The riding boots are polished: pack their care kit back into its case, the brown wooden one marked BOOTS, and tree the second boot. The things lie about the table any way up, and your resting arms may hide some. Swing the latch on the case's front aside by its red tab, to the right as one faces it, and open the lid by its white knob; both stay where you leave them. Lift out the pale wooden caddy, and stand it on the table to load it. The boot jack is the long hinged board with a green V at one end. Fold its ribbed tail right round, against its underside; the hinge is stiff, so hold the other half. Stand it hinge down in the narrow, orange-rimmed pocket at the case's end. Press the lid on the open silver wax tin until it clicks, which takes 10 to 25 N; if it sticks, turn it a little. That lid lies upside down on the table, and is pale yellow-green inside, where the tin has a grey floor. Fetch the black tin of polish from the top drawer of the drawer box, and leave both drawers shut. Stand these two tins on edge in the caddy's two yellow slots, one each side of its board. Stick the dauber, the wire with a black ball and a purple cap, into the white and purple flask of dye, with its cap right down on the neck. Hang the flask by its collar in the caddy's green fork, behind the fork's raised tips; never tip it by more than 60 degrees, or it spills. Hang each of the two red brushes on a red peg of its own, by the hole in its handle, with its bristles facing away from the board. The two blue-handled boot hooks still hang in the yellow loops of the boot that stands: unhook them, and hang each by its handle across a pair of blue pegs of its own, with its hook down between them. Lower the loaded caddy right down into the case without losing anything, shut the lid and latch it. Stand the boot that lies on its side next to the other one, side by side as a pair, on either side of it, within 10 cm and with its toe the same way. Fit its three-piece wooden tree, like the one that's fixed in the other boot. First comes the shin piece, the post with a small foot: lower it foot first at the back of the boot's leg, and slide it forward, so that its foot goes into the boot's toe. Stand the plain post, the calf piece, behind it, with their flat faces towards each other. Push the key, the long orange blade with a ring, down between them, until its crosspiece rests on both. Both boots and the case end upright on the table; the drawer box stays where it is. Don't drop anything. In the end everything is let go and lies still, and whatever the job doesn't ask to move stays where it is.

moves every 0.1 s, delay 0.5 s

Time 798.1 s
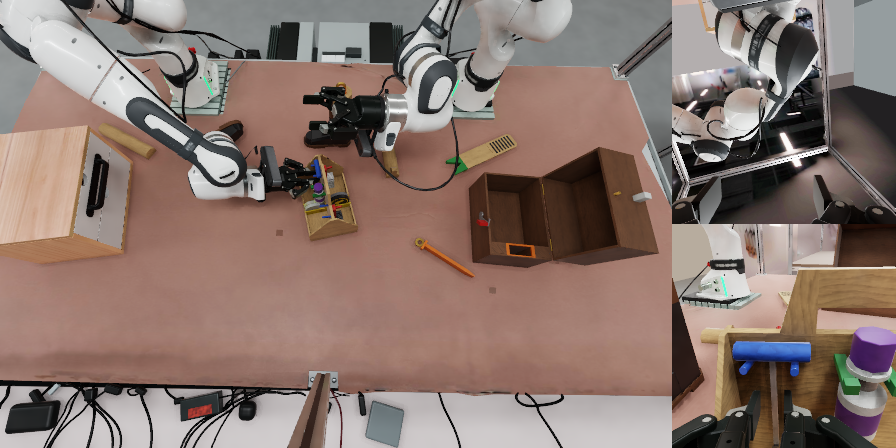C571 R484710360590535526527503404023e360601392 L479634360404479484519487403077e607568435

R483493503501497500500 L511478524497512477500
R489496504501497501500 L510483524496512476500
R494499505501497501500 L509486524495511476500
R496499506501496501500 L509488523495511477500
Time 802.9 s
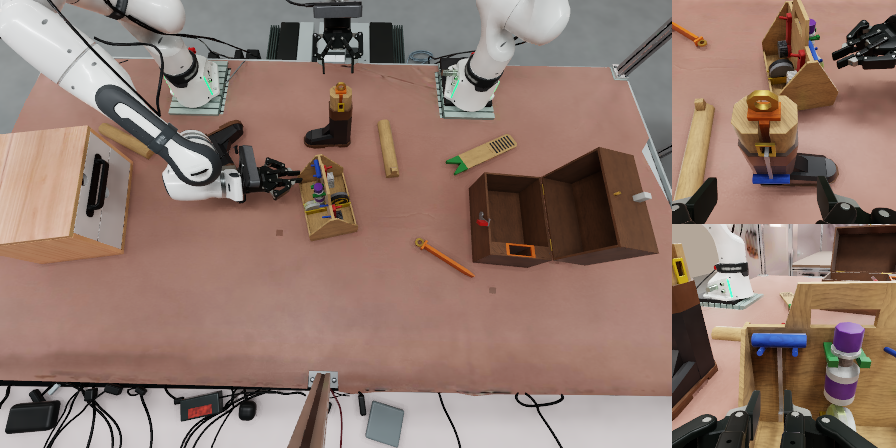C571 R472705358590535527527503404023e354595397 L500678427502579438400500497082e603566455

R501499498 L503523494
L503515494
L503513493
L503510493497499501500
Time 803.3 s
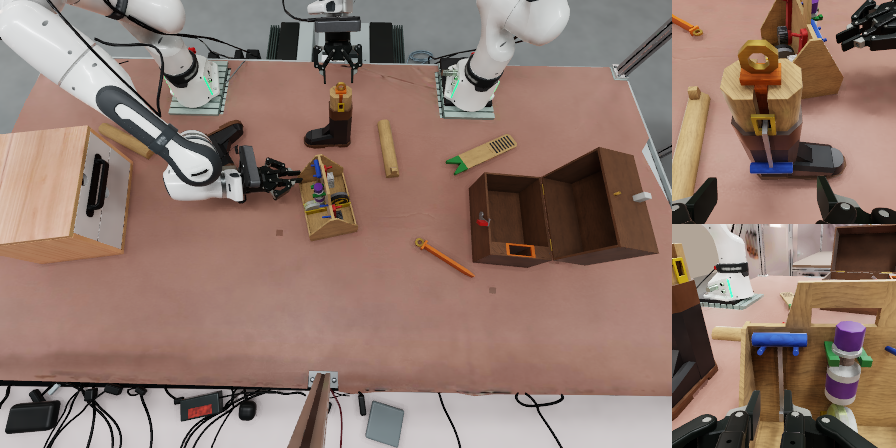C571 R472705358590535527527504404023e354595397 L501689429502578438400501498082e597569450

L502510493497499501500
L502511493497499501500
L502512493497500501500
L502511493
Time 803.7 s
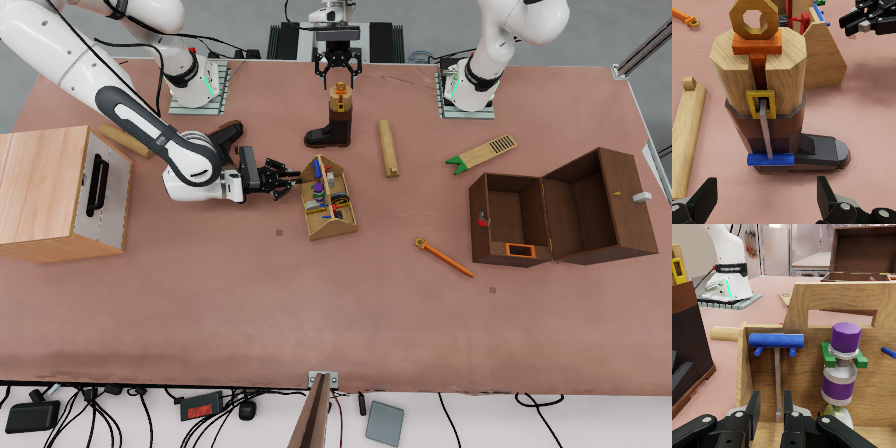C571 R472705357590535526527503404023e354595396 L501695429502578438400501498082e593571447

L502508493
L502505492
L502503492497499501500
L502501492497499501500
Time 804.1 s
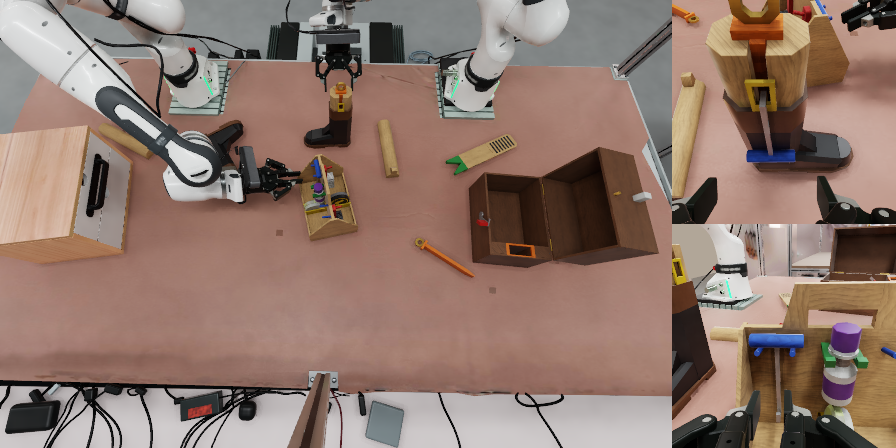C571 R472705357590535526527503404023e354595396 L501698430503578438400501497082e591571446

L502501494
L503501496
L503501498
L502500499
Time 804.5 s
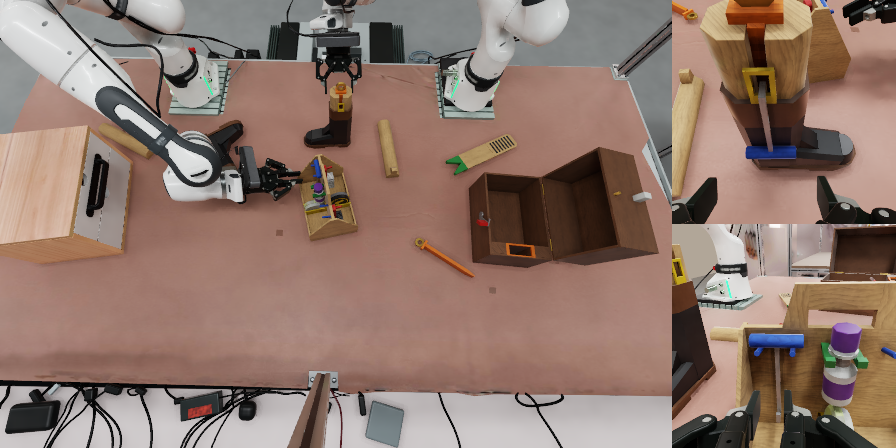C571 R472705357590535526527503404023e354595396 L501700430502578437400501498082e590572445

L502499499
L501499499
L501499499
hold
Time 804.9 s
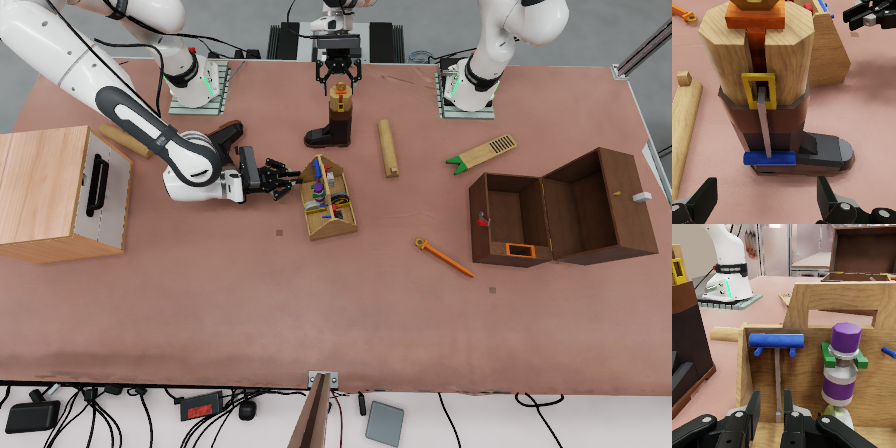C571 R472705357590535526527503404023e354595396 L501700428502577436400500497082e590572445

hold
hold
hold
L500507493
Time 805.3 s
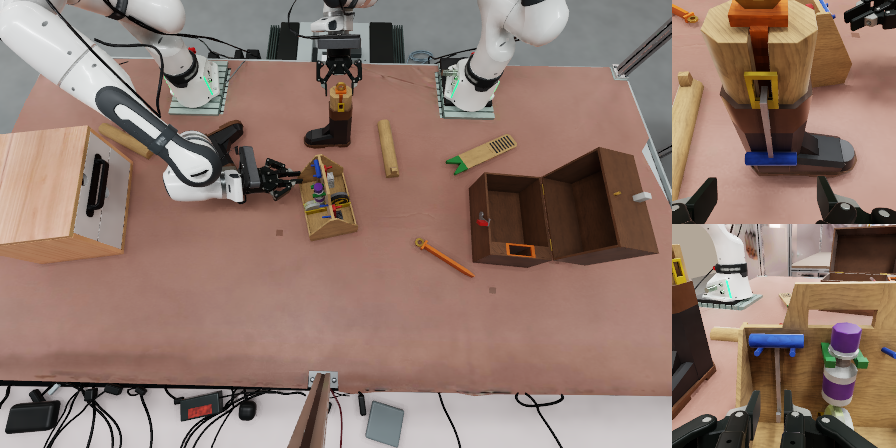C571 R472705357590535526527503404023e354595396 L502701428502577436400500497082e589572445

L500515487
L500515488
L501520488
L500520490
L498519491
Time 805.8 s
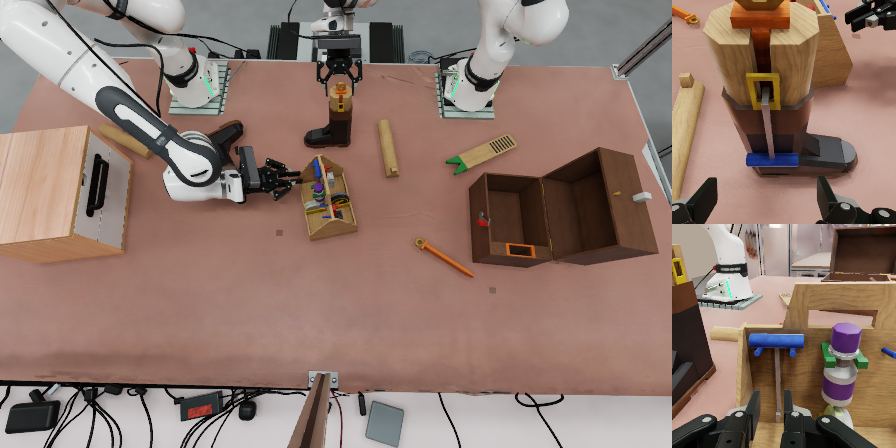C571 R472705357590535526527503404023e354595396 L502700428502576436400500497082e589573445

L497518493
L497515495502501501500
L497512496502501501500
L496511497502501501500
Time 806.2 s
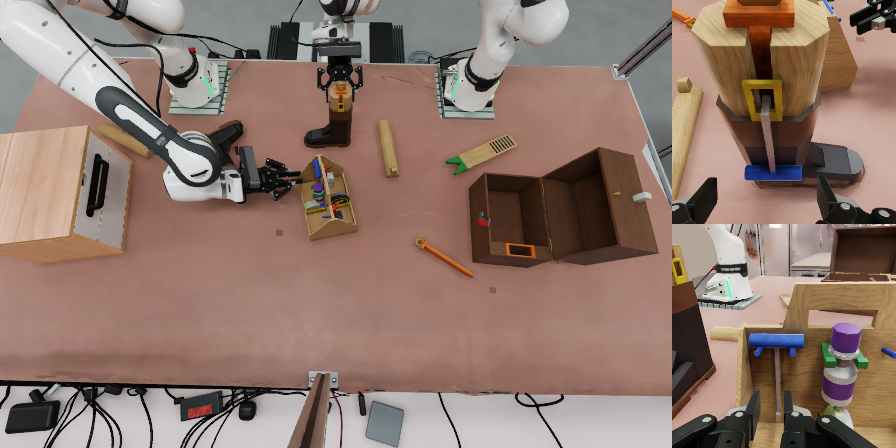C571 R472705357590535526527503404023e354595396 L503704423503575434400501496082e588574443

L496510497503501502500
L496510497503501502500
L496510497503501501500
L497508499
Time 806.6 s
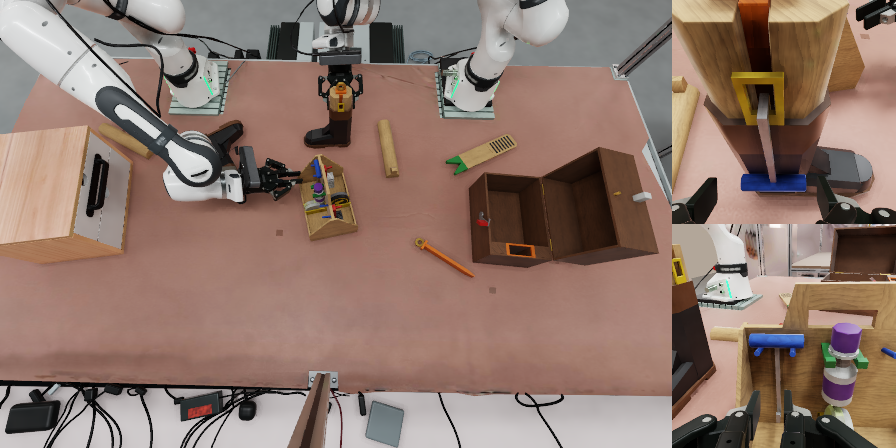C571 R472705357590535526527503404023e354595396 L503708420504575434400501496082e585575440

L497506501
L496505502
L496503502
L497503501
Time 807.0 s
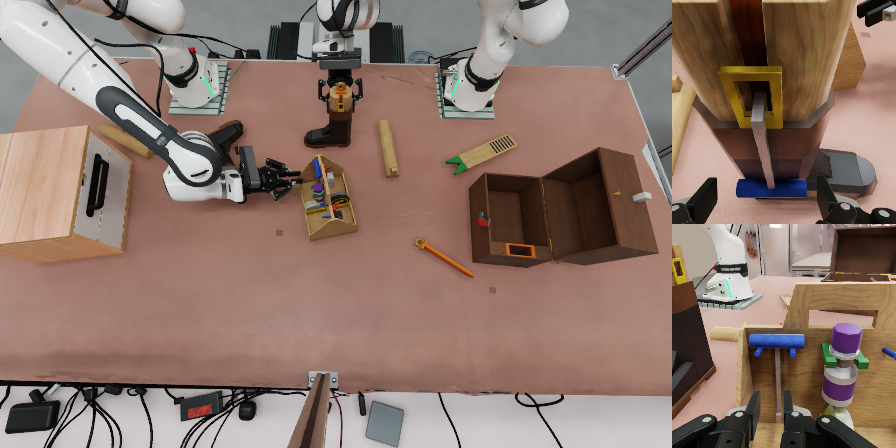C571 R472705357590535526527503404023e354595396 L503710418503575434400501497082e585576439

L498502500
hold
hold
hold
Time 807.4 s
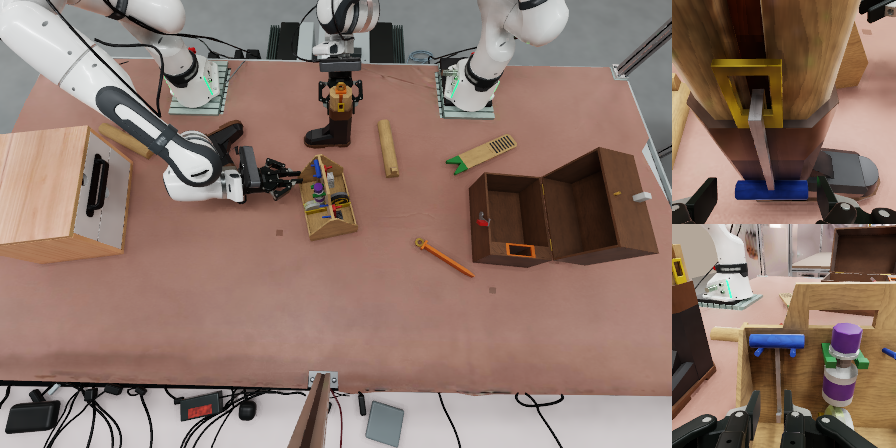C571 R472705357590535526527503404023e354595396 L503711418503576435400501497082e584577439

L500500500500500500460
L500500500500500500460
L500500500500500500460
L500500500500500500460
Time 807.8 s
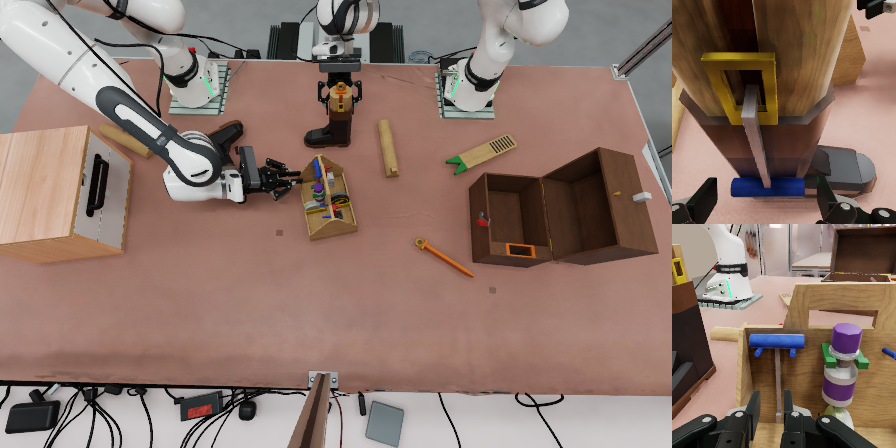C571 R472705357590535526527503404023e354595396 L502712418502576436400500497082e584577438

L500500500500500500460
L500500500500500500460
L500500500500500500460
hold
